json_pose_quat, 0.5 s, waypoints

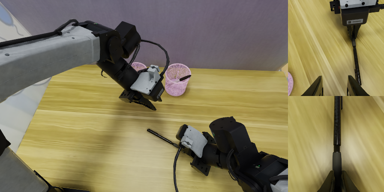R 178 -88 15, 26 60 -75, 92 -40 0, 9. L 273 10 139, -27 -67 -69, -89 45 -10, 29. Camera 59 -5 550, 49 10 -86, 10 -99 -6
{"right": {"position": [0.178, -0.088, 0.015], "rotation": [0.194, -0.784, -0.511, -0.294], "gripper": 0.009}, "left": {"position": [0.273, 0.010, 0.139], "rotation": [0.308, 0.465, -0.795, 0.240], "gripper": 0.029}}

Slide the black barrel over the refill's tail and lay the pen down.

{"right": {"position": [0.178, -0.090, 0.007], "rotation": [0.189, -0.795, -0.499, -0.290], "gripper": 0.004}, "left": {"position": [0.271, 0.017, 0.122], "rotation": [0.326, 0.480, -0.785, 0.216], "gripper": 0.030}}
